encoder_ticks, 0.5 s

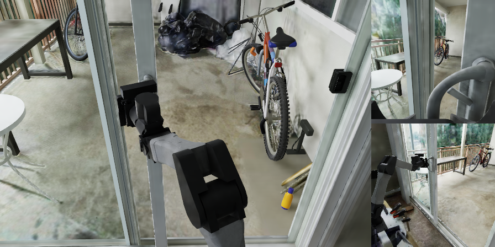R joints 21 124 97 30 1 0, 616 230 257, 94 34 5, 34 -94 0, 54. Camera -156 141 723, 82 -9 -57, -11 -99 0
2282,3453,3146,2389,2055,2046,54

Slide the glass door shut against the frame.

2282,3523,3255,2347,2061,2049,0
